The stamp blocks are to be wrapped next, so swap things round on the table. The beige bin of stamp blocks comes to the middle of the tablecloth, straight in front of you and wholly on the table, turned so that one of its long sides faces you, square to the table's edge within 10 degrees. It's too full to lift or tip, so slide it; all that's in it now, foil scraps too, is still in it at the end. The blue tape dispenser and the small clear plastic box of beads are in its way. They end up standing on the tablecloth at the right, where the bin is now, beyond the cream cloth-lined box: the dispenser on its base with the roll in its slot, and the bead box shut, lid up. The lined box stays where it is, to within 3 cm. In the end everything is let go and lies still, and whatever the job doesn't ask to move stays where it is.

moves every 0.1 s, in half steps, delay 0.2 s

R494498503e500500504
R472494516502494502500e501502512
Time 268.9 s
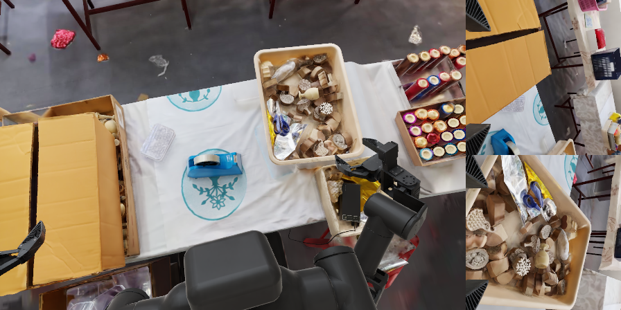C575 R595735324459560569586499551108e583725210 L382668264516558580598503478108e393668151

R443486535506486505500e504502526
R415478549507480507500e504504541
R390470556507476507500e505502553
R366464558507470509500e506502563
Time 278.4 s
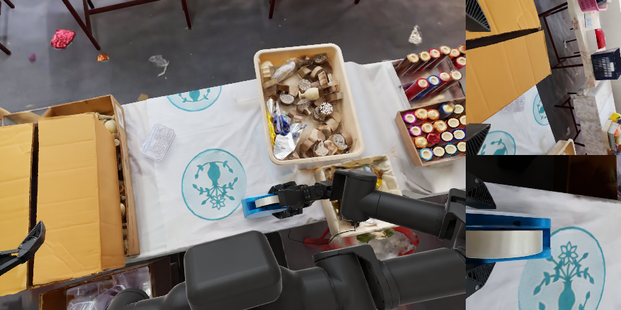C575 R537762275446584491480498598067e628654244 L382668264516558580598503478108e393668151

R557518471
R554520475
R538516481
R517516491
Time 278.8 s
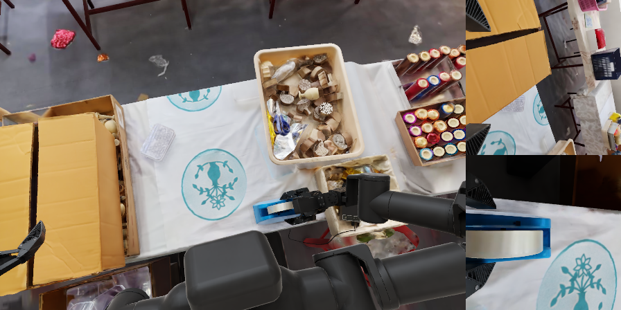C575 R547764270448585490480499598067e627643247 L382668264516558580598503478108e393668151

R511520495
R507518495
R505514494
R507510495498500498524
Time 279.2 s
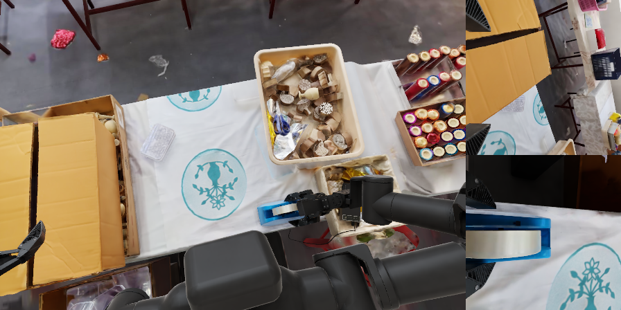C575 R548766270447584490480499598067e627643247 L382668264516558580598503478108e393668151

R505506494498500498524
R507506495498500498521
R511508495496502498510
R511508495
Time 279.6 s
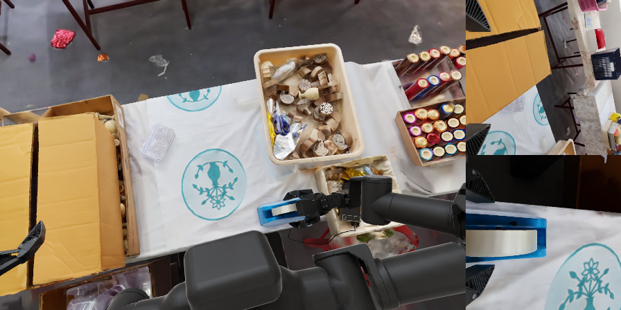C575 R548766270447584490479499598084e627644246 L382668264516558580598503478108e393668151

R509508495
R507506495
R504504498
R502490500500500500518
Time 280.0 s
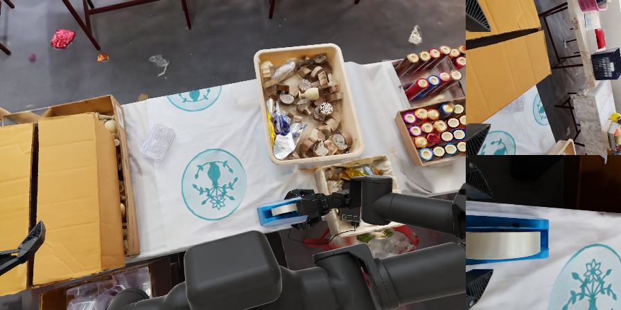C575 R549767270448585489480500598090e627643246 L382668264516558580598503478108e393668151

R500476500500500500518
R500450502502498500514
R500432502502498500506
R502426504
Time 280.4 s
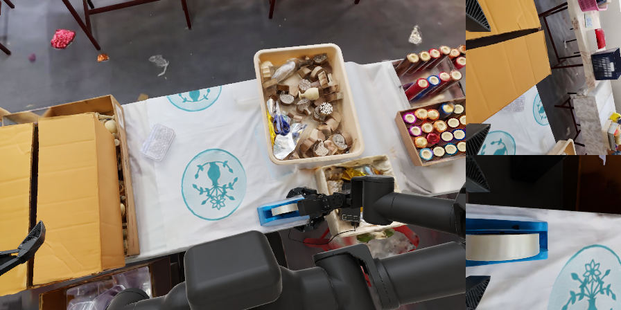C575 R549763269448584489480501598107e625638247 L382668264516558580598503478108e393668151

R502426504
R502422504
R502418504
R502452504
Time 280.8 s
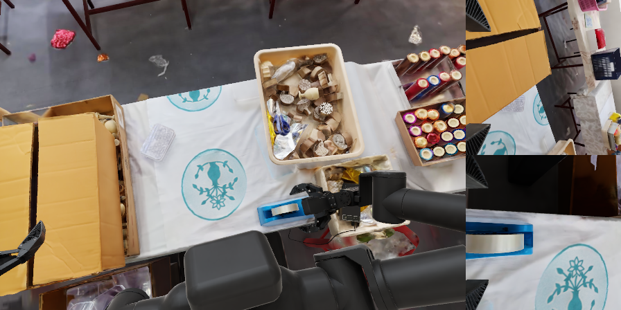C575 R549749269448584489480501598108e621624246 L382668264516558580598503478108e393668151

R502486504
hold
hold
hold
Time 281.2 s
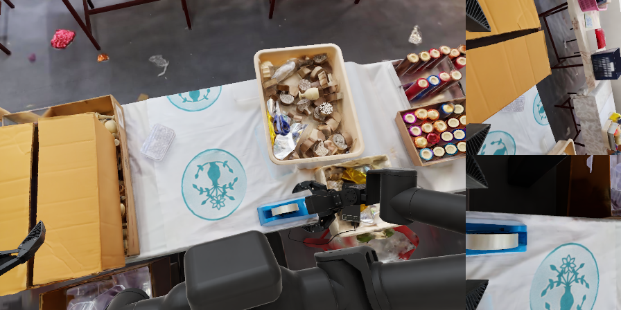C575 R549741269448585489480500598108e617615243 L382668264516558580598503478108e393668151

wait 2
R507502507502500498500e498498502
R530514525509500493500e495496508
R562530550518498484500e491494515
R592540569524496478500e486494525
R617542585531492473500e481492532
R638540597533486467500e478494540
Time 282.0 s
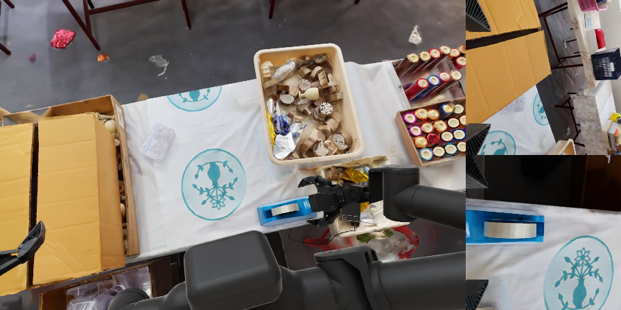C575 R560746279456590500477489597108e615614245 L382668264516558580598503478108e393668151

R647532606535478465500e474496546
R651522610537470465500e471500552
R647510608535464465500e469504557
R633500602533456465500e465508559
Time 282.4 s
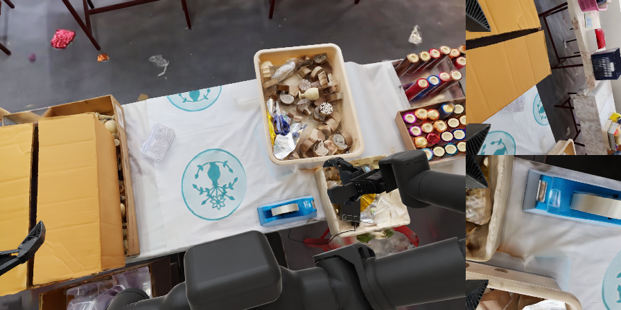C575 R590752302477595521457471586108e610613254 L382668264516558580598503478108e393668151

R614492597529448468500e464514561
R593490587521444472500e464520563
R572492573514442475500e464526561
R549494561508440479500e465530559
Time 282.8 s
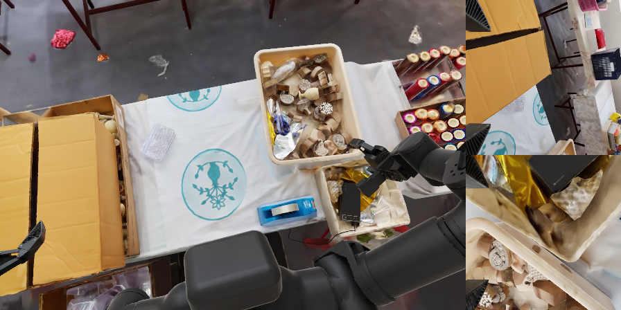C575 R613749323487592537423467555108e603616265 L382668264516558580598503478108e393668151

R534500545500440482500e465534555
R523504534495444486500e467536549
R516508522493450487500e472536542
R509510511491458489500e475532534
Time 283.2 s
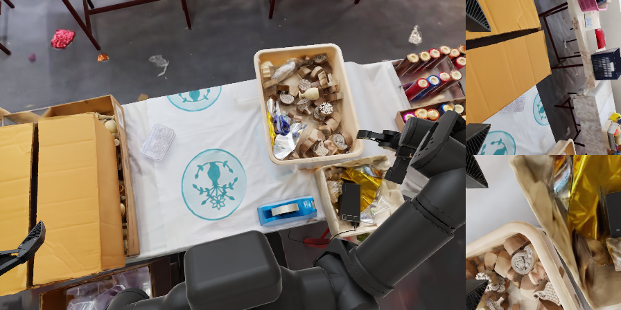C575 R620748334482593533404476515108e597621276 L382668264516558580598503478108e393668151

R505508509491466491500e479528528
R502508504490476495500e486524521
R500506500494486497500e491516513
R500506500498494498500e495508506
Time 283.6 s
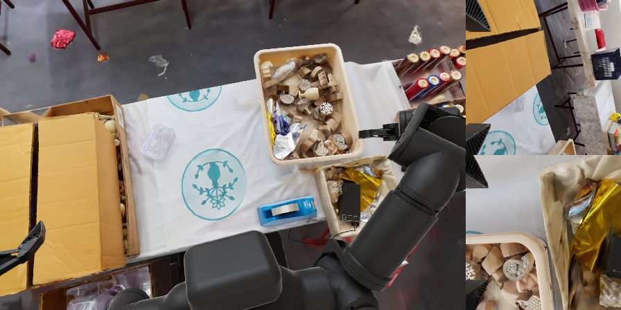C575 R621749335481596522402482491108e593626281 L382668264516558580598503478108e393668151

hold
hold
hold
hold
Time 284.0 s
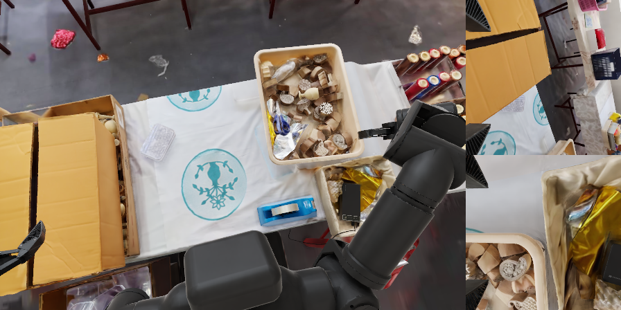C575 R621749335481596521402483489108e592627282 L382668264516558580598503478108e393668151

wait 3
L504500504e496500504
L510502519500506498500e487498513
L522504540501512494500e474494526
L537508558501518490500e462492541
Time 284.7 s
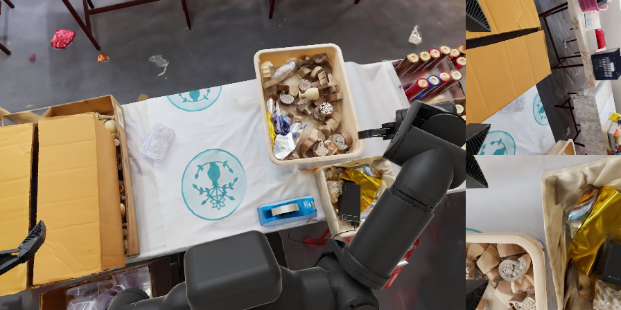C575 R621749335481596521402483489108e592628283 L383668265517558580597503477108e391667153

L550512573499522490500e455488554
L563516584497526488500e448484568
L576522591495528486500e446480582
L588532596491528485500e447476594
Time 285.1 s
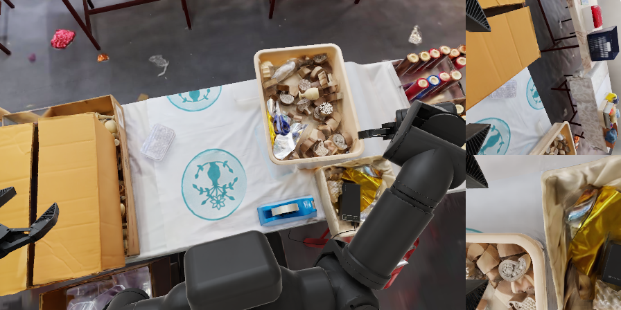C575 R621749335481596521402483489108e592628283 L391669277531556577593497464108e384665161

L600540597489528485500e450472606
L608552594485526487500e459468615
L611564586479524488500e469462622
L611578578475520492500e480456629
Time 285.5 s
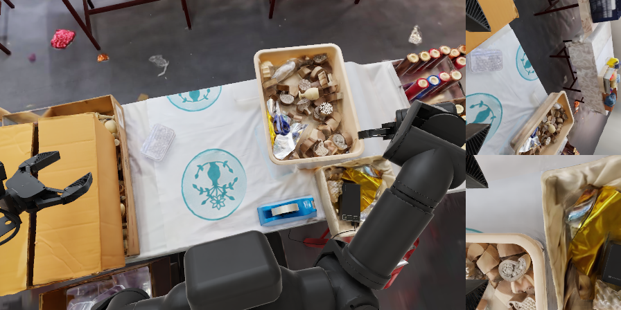C575 R621749335481596521402483489108e592628283 L413677300553556563582483446108e374658185

L606592570474516498500e492454630
L597608557472512503500e506452629
L582622546469508511500e519450628
L563626538470504517500e531450623
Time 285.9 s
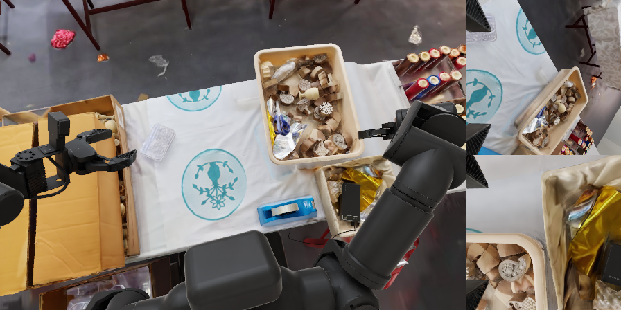C575 R621749335481596521402483489108e592628283 L433692314562563547575472440108e371651208

L541630530474500524500e542452614
L514630523475496530500e551454605
L492622519479494532500e558456596
L470608519485492535500e561460584
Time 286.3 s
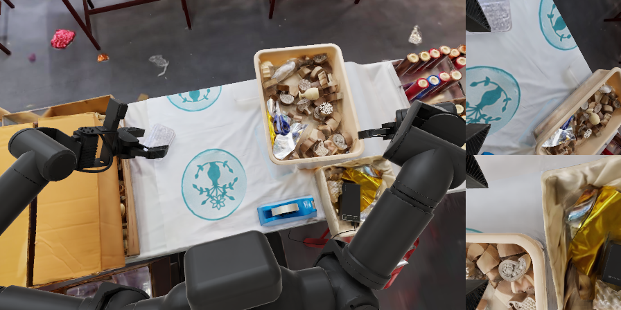C575 R621749335481596521402483489108e592628283 L446721322550581531579471446108e379640235

L452594518489492537500e562464572
L440576519493492537500e561468562
L436560518497492536500e558474551
L438542518499494532500e551478541
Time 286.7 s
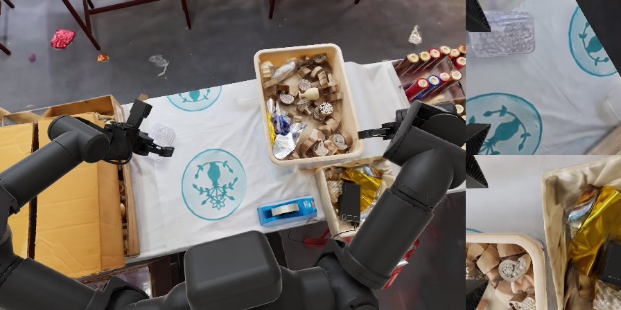C575 R621749335481596521402483489108e592628283 L440739326530592526586485452108e390633250

L444528517500496526500e541484532
L456516516500496520500e530488521
L473508510501496512500e519494512
L489502505e508496505
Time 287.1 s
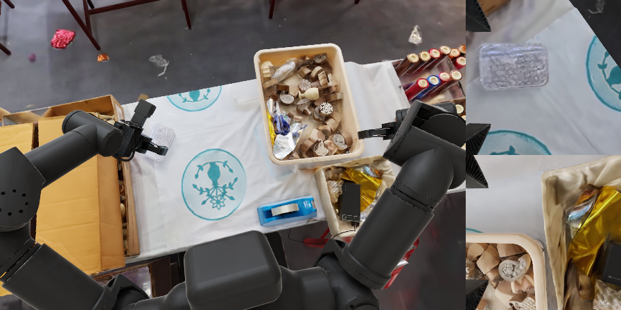C575 R621749335481596521402483489108e592628283 L427747329508596525590505456108e399629258

L494500501
hold
hold
hold
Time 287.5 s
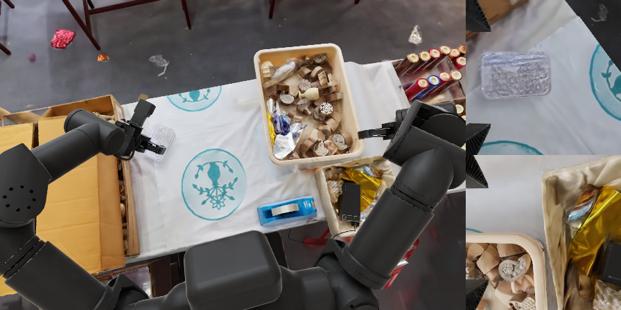C575 R621749335481596521402483489108e592628283 L426748330506596526590506456108e401628259

hold
L499510508
L499520512500496500500
L501522508
L501524506
L503526508500498500500
L503530508
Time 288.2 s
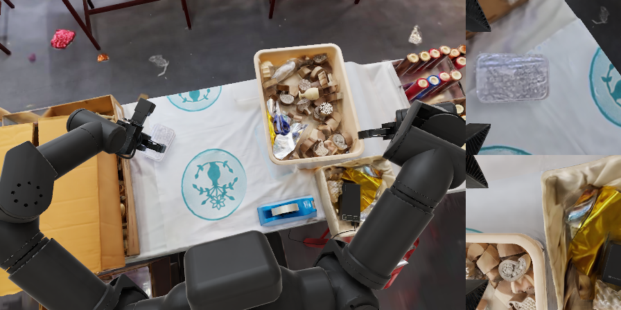C575 R621749335481596521402483489108e592628283 L425751332505596526591507458108e403631261

L503530508
L503528508500498500500
L505528507
L505530507
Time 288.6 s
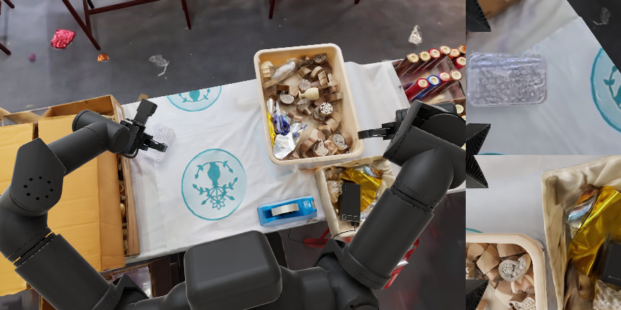C575 R621749335481596521402483489108e592628283 L425756334504596526591507459108e404634263

L503530506
L503530506
L506528505
L508530505
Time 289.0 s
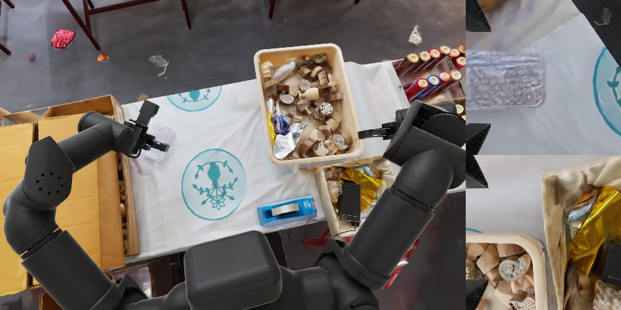C575 R621749335481596521402483489108e592628283 L425762336503596527591508460108e406639266

L507530507
L508530505
L506530505
L506530505
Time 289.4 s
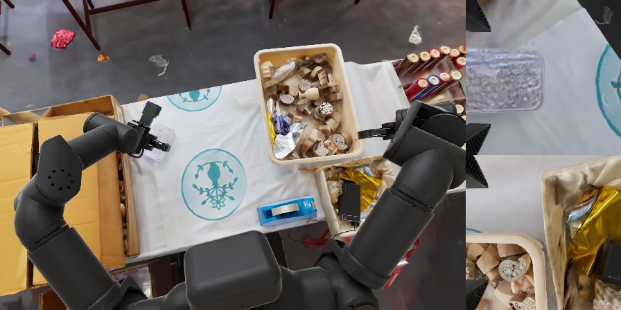C575 R621749335481596521402483489108e592628283 L426768338503596527591508460108e407643268

L505530507
L508530505
L506524503
L506520503
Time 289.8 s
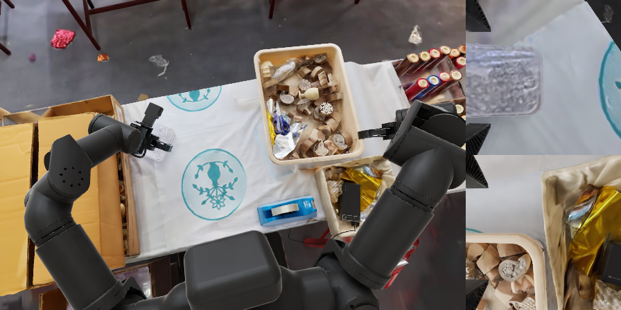C575 R621749335481596521402483489108e592628283 L426773339503596527591508460108e409647270

L506518505
L506514501
L504510498
L504504500498500498460
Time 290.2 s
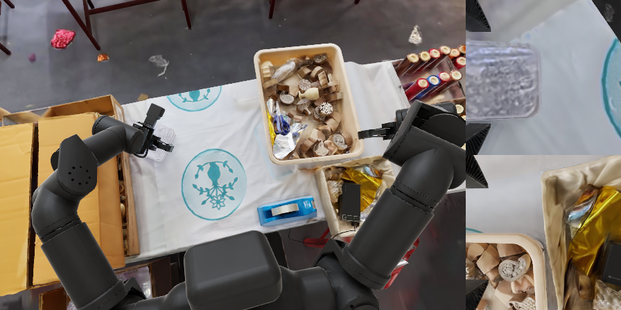C575 R621749335481596521402483489108e592628283 L426776340503596527591508460108e411650271

L504502498498500498460
L504502498500500498460
L504502496500500498460
L504502496500502500460
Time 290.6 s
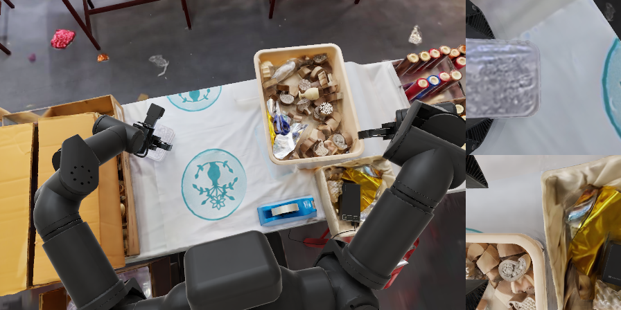C575 R621749335481596521402483489108e592628283 L426777340504596527592507460090e411651271

L504502496498502500460
L504490498
L502478498
L502468502
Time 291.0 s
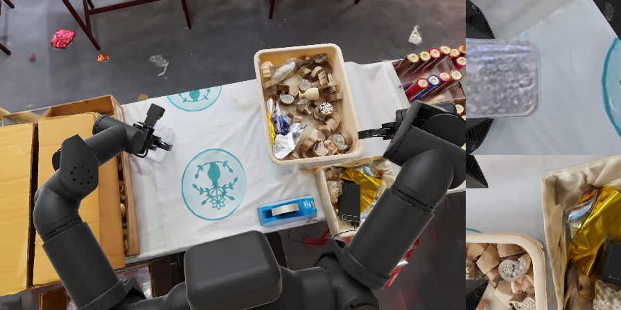C575 R621749335481596521402483489108e592628283 L427777340504597526591507460090e411650271

L497464506
L497466506
L497466506
L497474508
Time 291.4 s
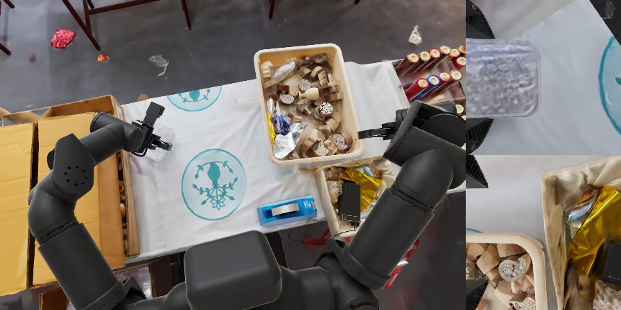C575 R621749335481596521402483489108e592628283 L427771339505597525591506459090e410647270

L497486508
L498494504
L498496504
L495496506
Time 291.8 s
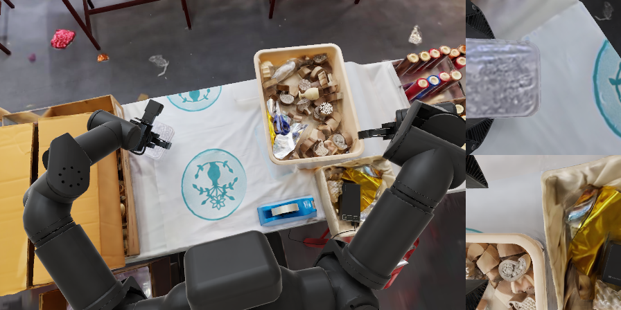C575 R621749335481596521402483489108e592628283 L427769339505597525591506459090e410644270

L495496506
L495496506
L498496504
hold
hold
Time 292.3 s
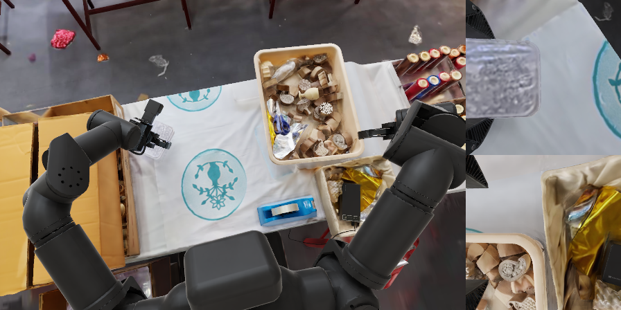C575 R621749335481596521402483489108e592628283 L427768340505597526591506459090e409644270

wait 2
L509502495e500500500
L532506481498508502490e504498502
L568512458496518502490e510494505
L600514435496528502490e515490507
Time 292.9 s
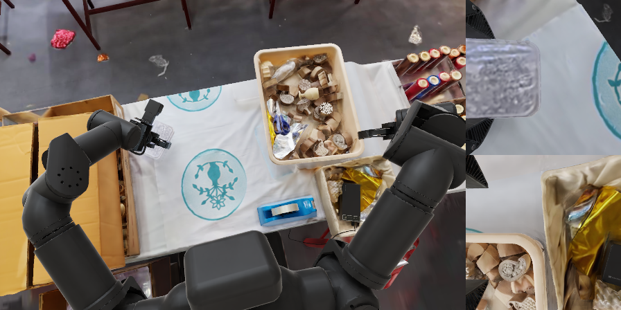C575 R621749335481596521402483489108e592628283 L429769338504597525590507458090e410644270

L622514413496536502490e519488508
L634510394494540501490e525486510
L640502374494546501490e527486510
L637492360498550500490e527484509
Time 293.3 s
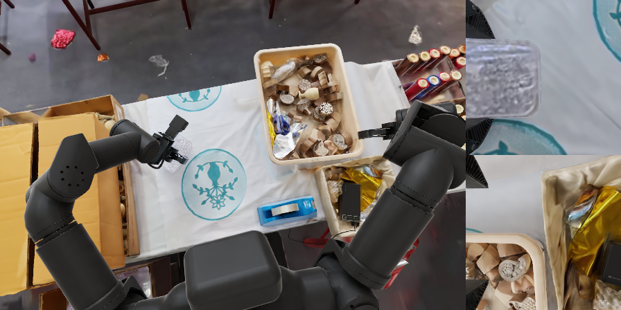C575 R621749335481596521402483489108e592628283 L451771322507597521578508438090e413642271

L628484347498550498490e529482509
L613478340498550498490e529484509
L597470340500548496490e528484507
L578466346501544494490e526486506
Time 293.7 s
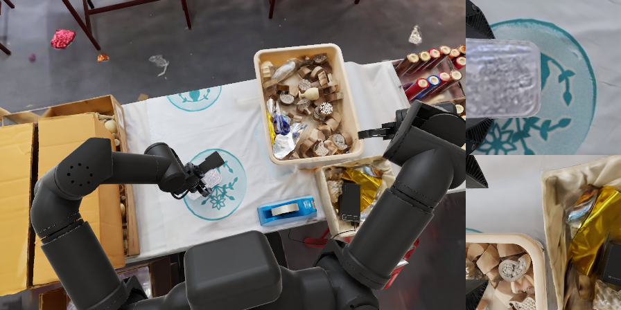C575 R621749335481596521402483489108e592628283 L477769292514598517551508415090e419639273

L557466361499540494490e524486504
L539468383499532494490e520488504
L526474414500524496490e514492501
L513484447500514498490e510496501
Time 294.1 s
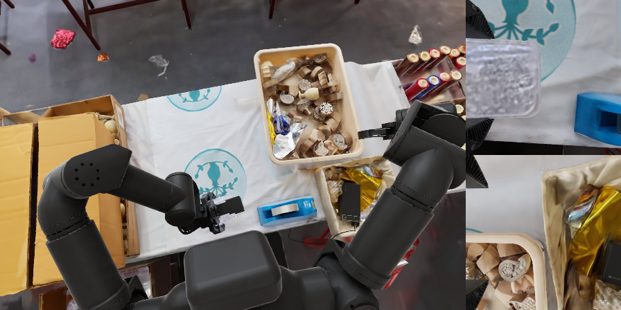C575 R621749335481596521402483489108e592628283 L490762264522597513526507404090e423636274

L506494476500506498490e504498500
L503498494
hold
hold
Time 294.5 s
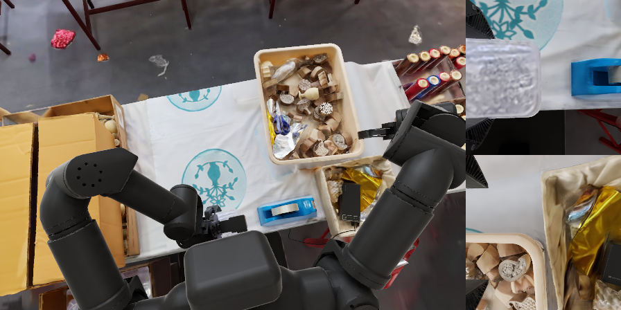C575 R621749335481596521402483489108e592628283 L492759258524596512520507402090e425636274

L498502496
L498502496
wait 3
L500512498
L500524500
L498526500e480548504
L498526500e474554504
L504526498
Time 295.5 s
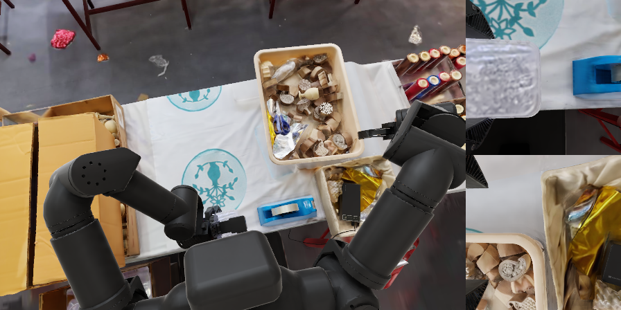C575 R621749335481596521402483489108e592628283 L491763258523596512519508402090e424639275

L504528500
L500530502e486548501
L500530500e480554498
L502518498
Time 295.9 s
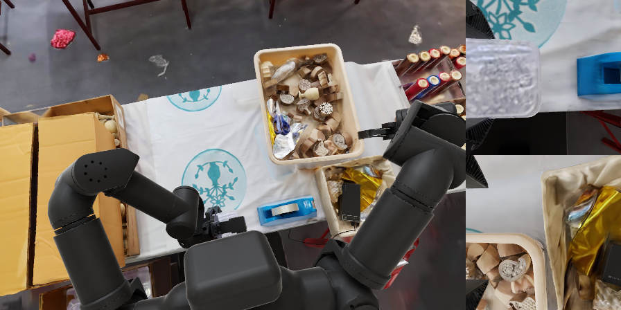C575 R621749335481596521402483489108e592628283 L491768258524596512520507402090e422647276

L502518500
L502524504
L500524500e488540495
L498520498e483540492
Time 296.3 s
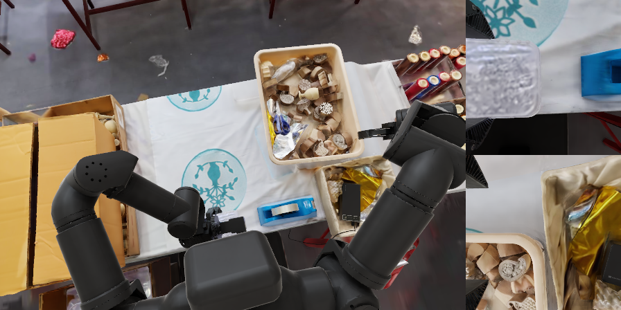C575 R621749335481596521402483489108e592628283 L491773258524596512520507402090e420655275

L502516500
L502512502
L500508502
L500504500500500500518e490516495
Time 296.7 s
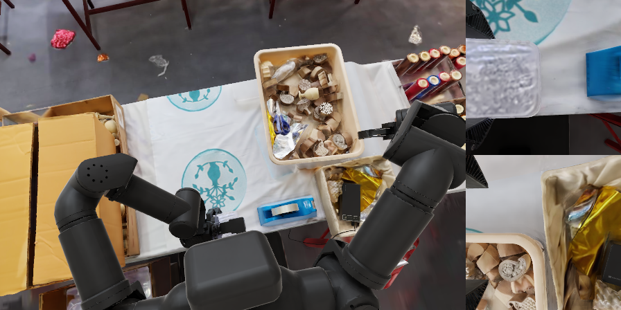C575 R621749335481596521402483489108e592628283 L491776258524596512520507402090e418660275

L500502500500500500518e490514495
L500502500498498500516
L502500504500498500508
hold
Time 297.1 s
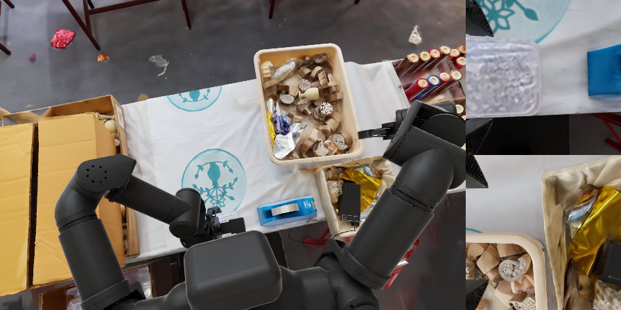C575 R621749335481596521402483489108e592628283 L491777257524596511520507402102e417662274

hold
hold
hold
L498488500
